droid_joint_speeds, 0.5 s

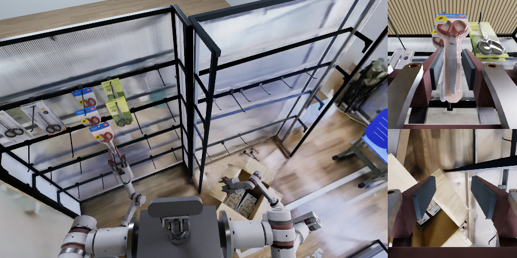R joints 115 -50 -116 -122 52 91 -63, 349 -251 652, 32 30 -90, 88 25 40, 48. L joints -71 -93 119 -116 -11 -61 52, 426 337 1030, 46 17 87, 34 -94 0, 26. Camera -124 -36 1995, 57 -4 -82, -5 -100 1

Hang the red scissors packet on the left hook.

[-0.03, -0.02, 0.03, 0.01, -0.02, 0.02, -0.03, 0.38, -0.02, 0.02, -0.14, -0.17, -0.04, 0.19, -0.09, 1.00]
